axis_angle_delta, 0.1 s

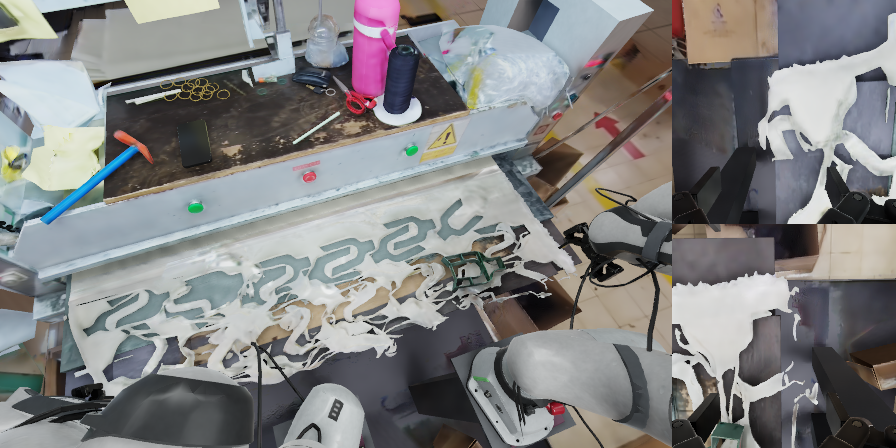R 195 -545 181, 1 2 -100, -100 -1 -1, 88. L 199 668 177, 2 0 -100, 100 -1 2, 88. Camera 79 181 1010, 46 -15 -88, -31 -95 0

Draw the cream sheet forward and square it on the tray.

right position: -0.3 0.2 -0.1; rotation: -0.78 0.56 -0.30 1.5
left position: -0.4 0.4 -0.3; rotation: -0.05 0.96 0.29 1.5; gripper: 8.8
